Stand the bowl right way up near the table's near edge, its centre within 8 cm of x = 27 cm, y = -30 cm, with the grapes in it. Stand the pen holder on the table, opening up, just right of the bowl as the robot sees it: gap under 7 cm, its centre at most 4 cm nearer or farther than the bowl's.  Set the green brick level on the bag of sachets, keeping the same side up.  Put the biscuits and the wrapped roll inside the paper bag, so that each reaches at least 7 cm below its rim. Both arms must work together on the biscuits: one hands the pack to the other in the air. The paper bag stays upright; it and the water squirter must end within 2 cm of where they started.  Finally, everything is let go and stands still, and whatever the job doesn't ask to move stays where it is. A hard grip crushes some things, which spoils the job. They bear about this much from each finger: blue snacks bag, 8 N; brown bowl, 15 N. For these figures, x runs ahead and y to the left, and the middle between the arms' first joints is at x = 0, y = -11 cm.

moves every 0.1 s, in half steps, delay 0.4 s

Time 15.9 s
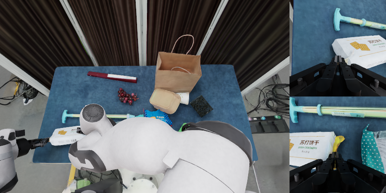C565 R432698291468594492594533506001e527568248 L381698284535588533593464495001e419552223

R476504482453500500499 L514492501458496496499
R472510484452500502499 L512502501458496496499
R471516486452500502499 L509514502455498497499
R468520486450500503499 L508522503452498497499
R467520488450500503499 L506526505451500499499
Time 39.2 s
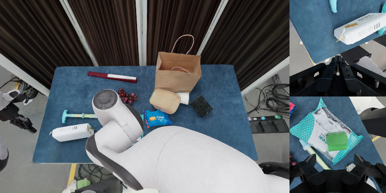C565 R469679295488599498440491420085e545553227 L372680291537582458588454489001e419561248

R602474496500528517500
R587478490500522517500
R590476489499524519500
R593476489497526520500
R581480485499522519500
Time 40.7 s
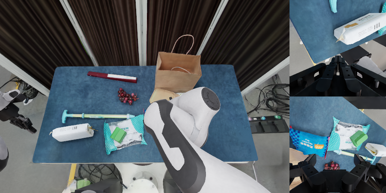C565 R514668302454589509416461462085e550551197 L372680291537582458588454489001e419561248

R571496508503528530500
R556498504504522525500
R561504512503522527500
R562512523503526530500
R547514520503520527500
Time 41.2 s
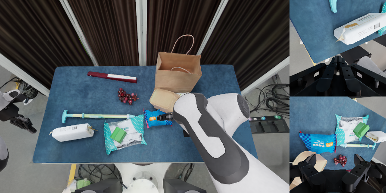C565 R527666304445582517417449478085e552551195 L372680291537582458588454489001e419561248

R552524531504522528500
R548528540504522528500
R542524544505520526500
R538522546505516524500
R532520544506514522500
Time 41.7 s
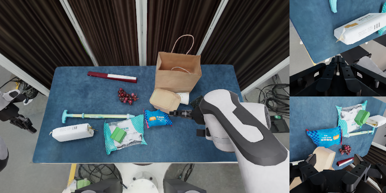C565 R539668308438573528422438491085e555550200 L372680291537582458588454489001e419561248

R528516540506512519500
R523512537507510518500
R519508531507508515500
R514504528508506513500
R511502525508506513500
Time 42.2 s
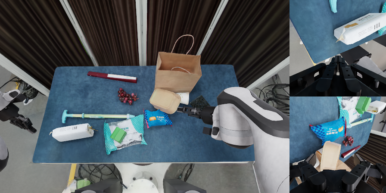C565 R547673313434566536430429501085e559550210 L372680291537582458588454489001e419561248

R511502525508506513500
R512502524509506512500
R511500523509506512500
R507498518508504509500
R504496515508502509500
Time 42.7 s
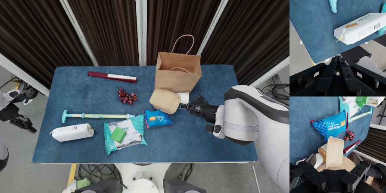C565 R551675317433562540434425505085e562550217 L372680291537582458588454489001e419561248

R501494513508500506500
R499492512508500506500
R497490510508500506500
R497492510508500506500
R498494509506500505500
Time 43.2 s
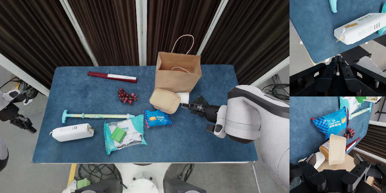C565 R552676318432561541435424507085e563550219 L372680291537582458588454489001e419561248

R500498507
R498500503
hold
hold
hold
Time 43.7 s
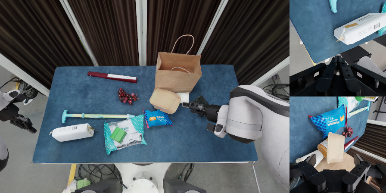C565 R552675319431558543437422504085e563551220 L372680291537582458588454489001e419561248

hold
hold
hold
hold
R494504505498504499500
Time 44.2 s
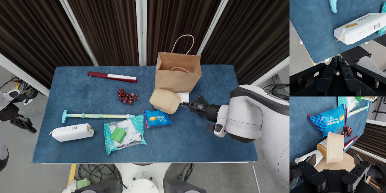C565 R552675319430557543438422504085e563551221 L372680291537582458588454489001e419561248

R487510511498506499500
R469524522497512498500
R456540532495516496500
R451550533494512495500
R452552532494508495500
R460550530496504495500
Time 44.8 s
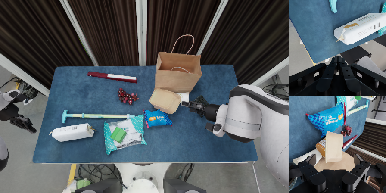C565 R550675321431556545439421505085e563551222 L372680291537582458588454489001e419561248

R467548531496502495500
R473546530496500495500
R473544530498500493500
R479536525499500494500
R483530520499500494500
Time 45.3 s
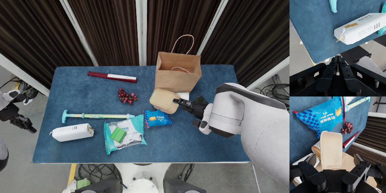C565 R540682327433557548440421511085e562553230 L372680291537582458588454489001e419561248

R492522511498500493500
R498516509498500493500
R501510506498500493463
R502508504499500494463
R502508501499500494467
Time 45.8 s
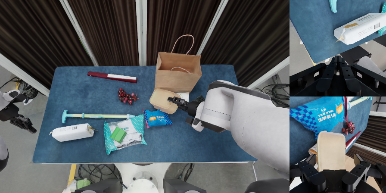C565 R537686330433557548440421511085e562554236 L372680291537582458588454489001e419561248

R502508501499500494476
R500506500499500494485
R500504500501500496494
R504506498
R507502498
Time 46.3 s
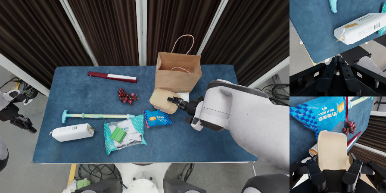C565 R537687331434558548439421511054e562555237 L372680291537582458588454489001e419561248

R506500499
hold
hold
hold
hold
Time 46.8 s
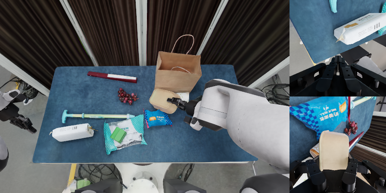C565 R537688331435559548438423511048e562555237 L372680291537582458588454489001e419561248

R497492498
R495486496
R492472494
R489456492
R485438489
R482426484
R481420476
R481418469
R485418459
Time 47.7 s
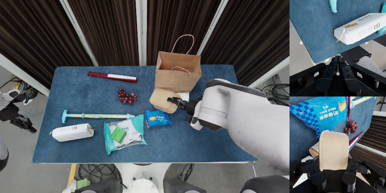C565 R536686332435559549438422510048e561554235 L372680291537582458588454489001e419561248

R488418452
R491422444494500498500
R495424436494500498500
R497438440495500496500
R496452448
